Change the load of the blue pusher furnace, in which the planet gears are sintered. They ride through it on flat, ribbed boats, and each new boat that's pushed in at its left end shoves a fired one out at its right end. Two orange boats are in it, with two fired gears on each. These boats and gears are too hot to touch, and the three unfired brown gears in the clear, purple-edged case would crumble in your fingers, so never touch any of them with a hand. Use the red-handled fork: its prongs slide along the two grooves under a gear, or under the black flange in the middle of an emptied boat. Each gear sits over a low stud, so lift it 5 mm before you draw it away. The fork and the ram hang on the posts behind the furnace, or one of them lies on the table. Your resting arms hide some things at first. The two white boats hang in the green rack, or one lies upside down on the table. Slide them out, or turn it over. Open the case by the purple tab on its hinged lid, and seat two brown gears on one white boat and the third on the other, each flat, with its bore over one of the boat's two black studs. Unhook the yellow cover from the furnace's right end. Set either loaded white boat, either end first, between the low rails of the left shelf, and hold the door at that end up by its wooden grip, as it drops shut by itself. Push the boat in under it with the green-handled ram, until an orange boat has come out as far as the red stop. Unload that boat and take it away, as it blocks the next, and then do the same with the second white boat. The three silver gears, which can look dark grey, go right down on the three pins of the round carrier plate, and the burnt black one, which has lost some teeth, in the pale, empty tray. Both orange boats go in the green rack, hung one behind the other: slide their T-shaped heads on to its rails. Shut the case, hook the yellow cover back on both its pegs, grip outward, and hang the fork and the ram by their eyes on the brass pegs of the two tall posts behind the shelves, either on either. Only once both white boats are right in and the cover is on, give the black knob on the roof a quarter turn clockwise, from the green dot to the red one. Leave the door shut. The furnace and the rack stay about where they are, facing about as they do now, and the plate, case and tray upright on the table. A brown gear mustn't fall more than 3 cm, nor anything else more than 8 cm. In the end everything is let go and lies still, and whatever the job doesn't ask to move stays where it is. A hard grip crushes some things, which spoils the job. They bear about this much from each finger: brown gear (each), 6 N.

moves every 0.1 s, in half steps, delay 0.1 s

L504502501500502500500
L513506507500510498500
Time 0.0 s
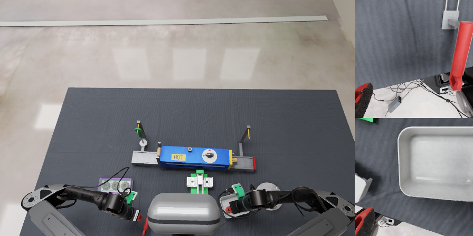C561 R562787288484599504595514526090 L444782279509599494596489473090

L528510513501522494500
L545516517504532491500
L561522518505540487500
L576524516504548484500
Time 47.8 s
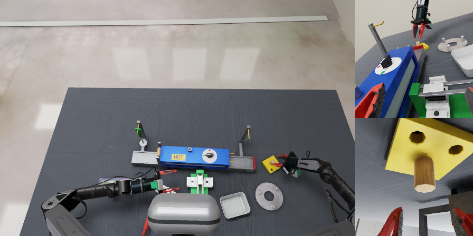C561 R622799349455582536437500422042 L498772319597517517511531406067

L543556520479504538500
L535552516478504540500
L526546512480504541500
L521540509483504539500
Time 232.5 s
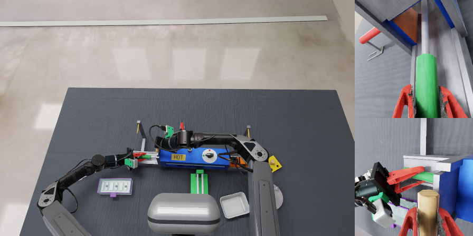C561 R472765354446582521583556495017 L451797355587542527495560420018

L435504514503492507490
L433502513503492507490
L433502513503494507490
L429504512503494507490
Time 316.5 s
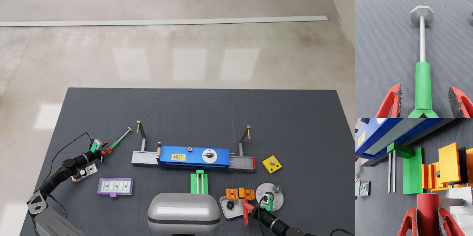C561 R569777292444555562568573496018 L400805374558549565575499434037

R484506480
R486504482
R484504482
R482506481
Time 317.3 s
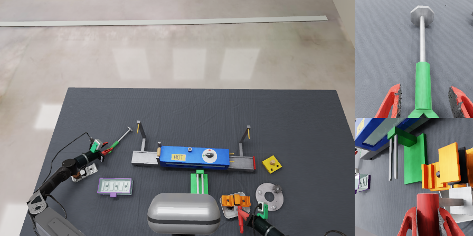C561 R563779285445556562568573496018 L400805374558549565575499434037

R478502487
R476504486
R478502487
R474500488
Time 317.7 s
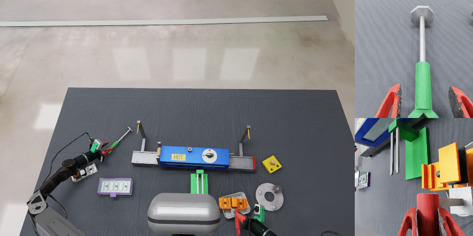C561 R559780282444556562568573495018 L400805374558549565575499434037

R474500490
R474500490
R472498489500500502490
R472498489
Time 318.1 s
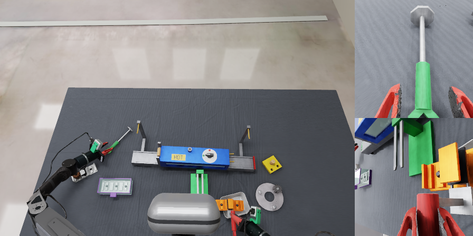C561 R555781280445556562569572497018 L400805374558549565575499434037

R473498492
R471498491
R469498493
R471498493
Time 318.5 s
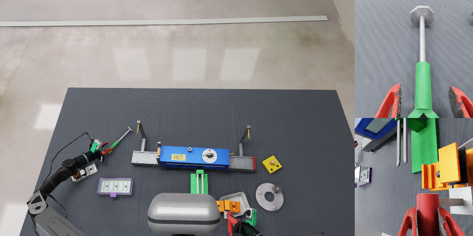C561 R551781279446556562570572496018 L400805374558549565575499434037

R469496493
R470496495
R470496495
R476494497
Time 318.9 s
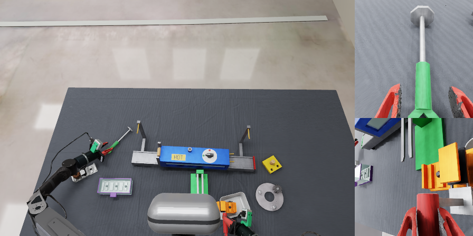C561 R546781278445556562570572496018 L400805374558549565575499434037

R478494497
R480496497500500502490
R480496497
R482494498
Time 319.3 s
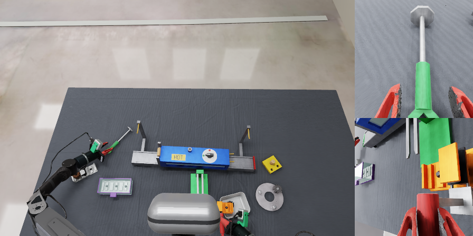C561 R542781278445556562569572496018 L400805374558549565575499434037

R484494498
R482494498
R486496499
R486494499
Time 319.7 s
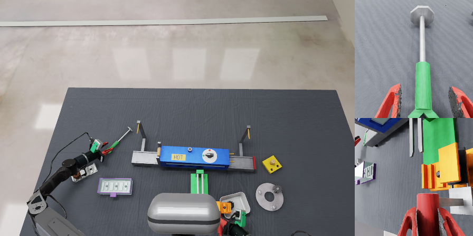C561 R540781278445556562569572497018 L400805374558549565575499434037

R488494499
R487494501
R487494501
R489494502
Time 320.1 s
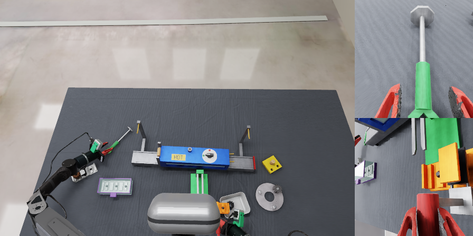C561 R538781278445556562569572496018 L400805374558549565575499434037

R489492502
R492494500
R492494500
R491494502
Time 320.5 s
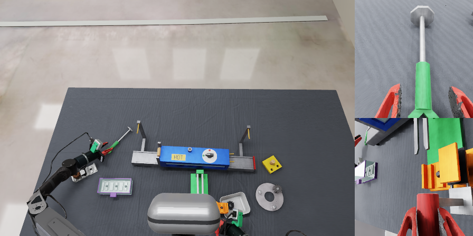C561 R537781278445556562569572496018 L400805374558549565575499434037

R490494500
R489492502
R490494500
R490494500
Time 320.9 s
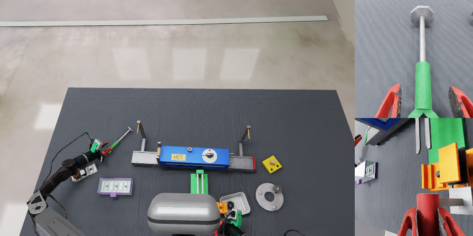C561 R536781278445556562569572496018 L400805374558549565575499434037

R490494500
R492494500
R494494499
R496494499
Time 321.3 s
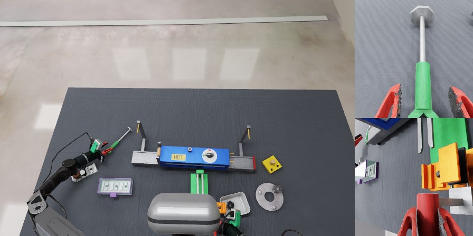C561 R535781278445556562569572496018 L400805374558549565575499434037

R498496501
R498496501
R498496500
hold
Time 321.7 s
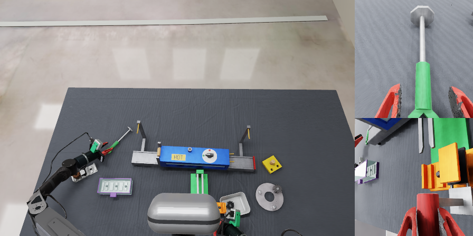C561 R535780278445556562569572497018 L400805374558549565575499434037

hold
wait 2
R489502502
R477504503502498499490
R467502503
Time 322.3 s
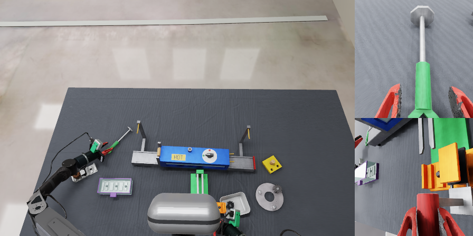C561 R533781278445556562570572497018 L400805374558549565575499434037

R466502504
R477502503
R481504502
R483508502
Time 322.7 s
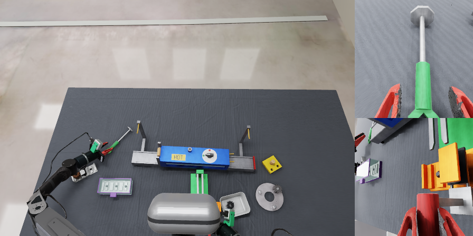C561 R529781279444555562569572497018 L400805374558549565575499434037

R485508503
R483508502
R485508503
R483508502
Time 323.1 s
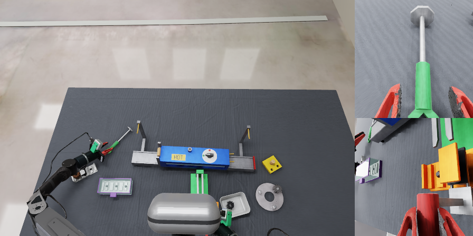C561 R526782279444555562569572497018 L400805374558549565575499434037

R487506501
R489506502
R491508502
R493510503
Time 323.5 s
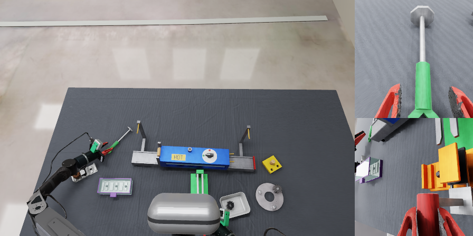C561 R524783279444555562569572497018 L400805374558549565575499434037

R493508504
R491508504
R491506504
R493506503
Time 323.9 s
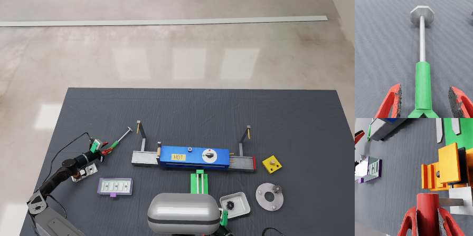C561 R523784279444555562569572497018 L400805374558549565575499434037

R495506503
R497506505
R496506507
R496506507
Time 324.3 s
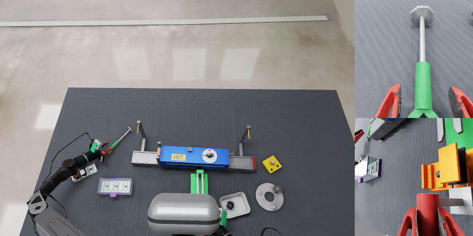C561 R522785280444555562569572498018 L400805374558549565575499434037

R496506507
R498504508
R498502508
R500502508
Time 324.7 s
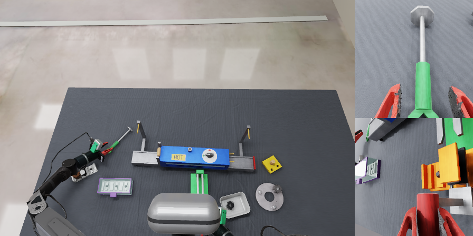C561 R522785281444555562569572498018 L400805374558549565575499434037

R500504508
R500504508
R501504506
R501502504
